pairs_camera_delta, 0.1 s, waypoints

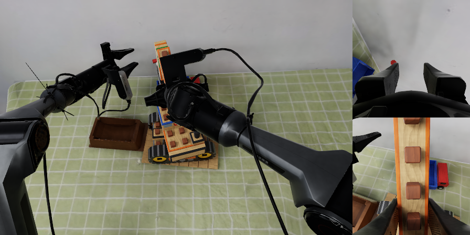R -8 -68 646, -13 -21 97, 97 -24 8, 31. L -137 -184 791, 67 -52 53, -19 -81 -55, 38. Camera 711, -5 -54 -84

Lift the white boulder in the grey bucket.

R: position x=+0 y=+0 z=+0 rotation rx=+0.6 ry=+0.4 rz=-0.1 grip=-4 | L: position x=+23 y=+6 z=+7 rotation rx=+0.6 ry=+2.4 rz=+3.7 grip=+1
